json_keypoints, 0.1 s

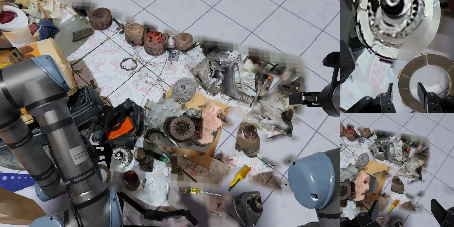R 373 -362 666, 44 -2 -90, 1 -100 3, 87. L 318 329 24, 1 0 -100, -97 -25 -1, 44. Camera 11 -25 1280, 43 3 -90, 8 -100 1
{"right": {"points": [319.5, -358.8, 773.6, 372.0, -308.0, 664.4, 373.1, -415.0, 667.6]}, "left": {"points": [317.0, 329.1, 144.0, 286.6, 321.2, 23.9, 348.8, 337.3, 24.2]}}

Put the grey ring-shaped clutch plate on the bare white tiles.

{"left": {"points": [317.2, 329.5, 140.1, 286.7, 321.5, 20.0, 348.5, 337.5, 20.2]}}
